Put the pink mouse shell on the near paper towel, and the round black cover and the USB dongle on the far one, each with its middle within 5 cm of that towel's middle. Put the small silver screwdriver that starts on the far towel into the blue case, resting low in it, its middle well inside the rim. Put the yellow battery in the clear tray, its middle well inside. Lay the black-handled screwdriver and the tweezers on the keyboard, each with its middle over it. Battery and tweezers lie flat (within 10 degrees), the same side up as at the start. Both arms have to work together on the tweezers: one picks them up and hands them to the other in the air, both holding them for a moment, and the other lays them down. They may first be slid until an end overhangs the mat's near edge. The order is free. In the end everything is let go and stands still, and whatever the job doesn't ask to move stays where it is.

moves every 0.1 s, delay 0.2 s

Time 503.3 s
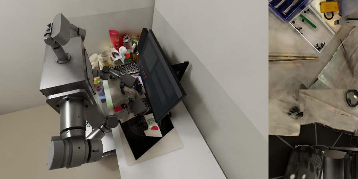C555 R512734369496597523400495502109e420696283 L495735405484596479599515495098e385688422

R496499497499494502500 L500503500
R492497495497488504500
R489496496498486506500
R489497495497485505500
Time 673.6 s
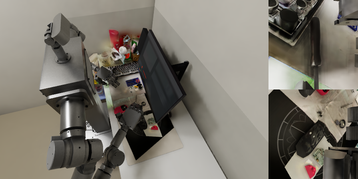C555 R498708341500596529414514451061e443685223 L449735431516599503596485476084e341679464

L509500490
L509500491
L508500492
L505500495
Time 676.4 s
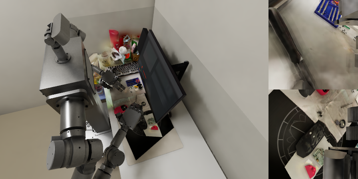C555 R498708341500596529414514451061e443685223 L462735420516599503596485476084e349686457

hold
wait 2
L499499506500500500495
L497498511501499500495
L495498513501498500494
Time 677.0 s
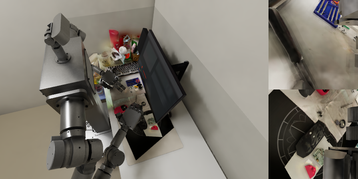C555 R498708341500596529414514451061e443685223 L462735420516599503596485476084e350686457

L495498513501498501495
L496498512
L498500511501498501491
L499501512501497501495
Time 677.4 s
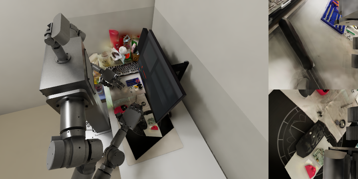C555 R498708341500596529414514451061e443685223 L461734425516599505597486478072e348685459

L500501512
L500501511501499500496
L499501510501498500500
L500500506
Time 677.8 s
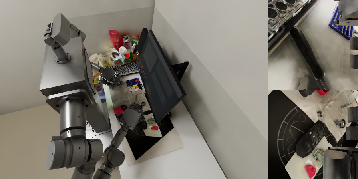C555 R498708341500596529414514451061e443685223 L461734430514599507597487481065e347684460

L500500505500500500491
L500500506501499500495
L500501507
L500501506500499501496
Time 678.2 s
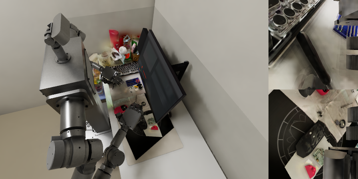C555 R498708341500596529414514451061e443685223 L460734433514599508598487482050e346684461

L500501506500499501494
L500501506
L500500504
L500500504
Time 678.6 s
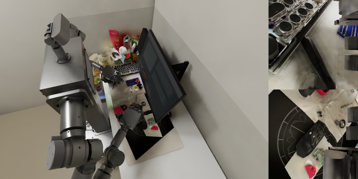C555 R498708341500596529414514451061e443685223 L461735435513599509598488484044e346684462

L500500504501499500500
L500500503e500500496
L500501502
L500501502
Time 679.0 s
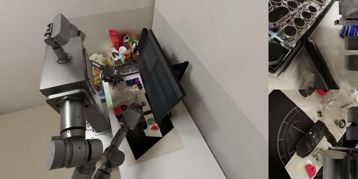C555 R498708341500596529414514451061e443685223 L461735438513599509598489484045e346684462

L501500502
L501501502
L501502501
L501501501
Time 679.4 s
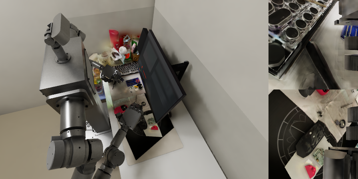C555 R498708341500596529414514451061e443685223 L461735438513599510598488484045e346684462

L501501501
L501502501
L501502502500499500500
L501501502
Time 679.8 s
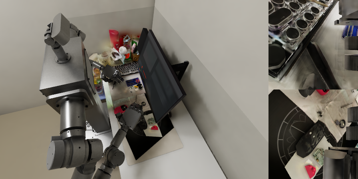C555 R498708341500596529414514451061e443685223 L461736439513599510598489485045e346684462

L500501501
L501501501
L501501501
hold
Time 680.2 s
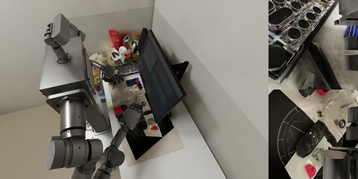C555 R498708341500596529414514451061e443685223 L461737439513599510598489485045e347684462

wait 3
L500501500500500500495
L500503500500500500495
L500503500500500500494
L500502500500500500495
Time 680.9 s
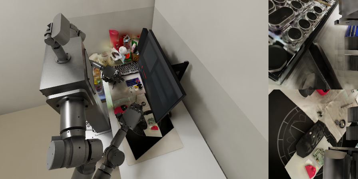C555 R498708341500596529414514451061e443685223 L461737440513599510598489485041e347685462

hold
L500502500500500500495
L500502500500500500495
L500502500
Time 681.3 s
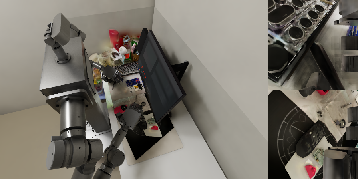C555 R498708341500596529414514451061e443685223 L461738440513599510598489485031e347685462

L500502500
hold
hold
hold
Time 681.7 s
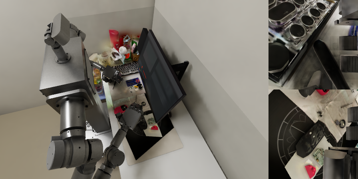C555 R498708341500596529414514451061e443685223 L461739440513599510598489485026e347685461

L500501500500500500495
L500502500500500500495
L500503500500500500494
L500503500500500500495
hold
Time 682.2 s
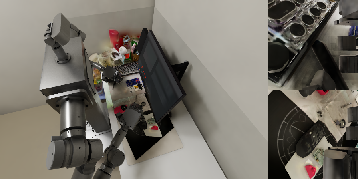C555 R498708341500596529414514451061e443685223 L461740440513599510598489485020e348685461

hold
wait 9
L501497500
L501494499
L501494499
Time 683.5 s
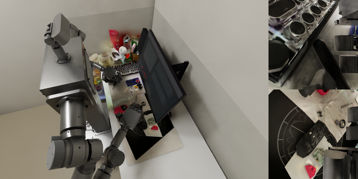C555 R498708341500596529414514451061e443685223 L461740440513599510598489485017e348685461

L501494498
L501496499
hold
hold
